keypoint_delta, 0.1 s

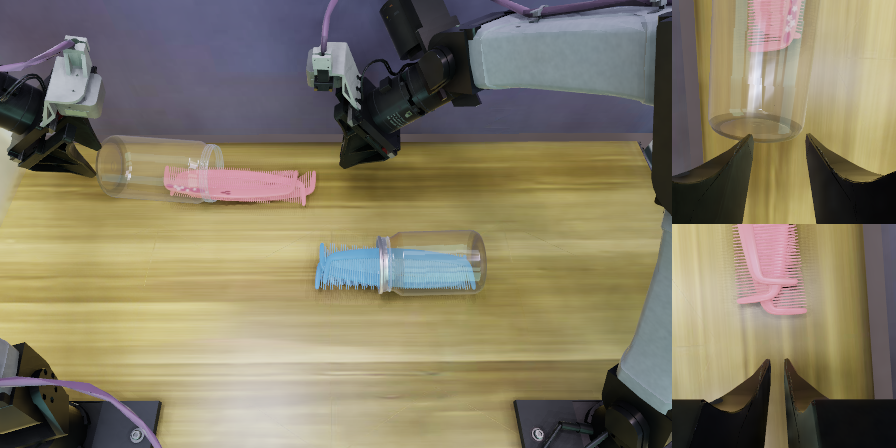R 12 500 424, -75 66 3, 7 2 100, 10. L -324 468 399, 60 79 13, 4 14 -99, 39. Camera 572, 0 85 53, 100 0 0

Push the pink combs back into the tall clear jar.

R492508510500500505500500496 L489490507493507503492501511
